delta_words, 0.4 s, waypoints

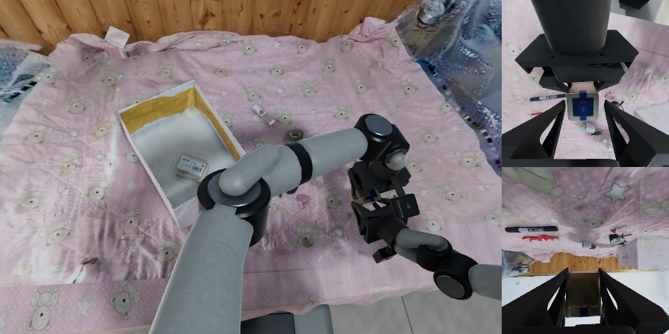R 316 743 274, -29 54 79, -94 -1 -34, 47. L 310 695 283, 2 99 -14, -96 -2 -28, 63. Camera 856, 5 90 44, 100 -6 0

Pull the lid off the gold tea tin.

R left 1 near 1 tipaway 0 close 13 L right 2 up 1 near 1 tipaway 0 close 29
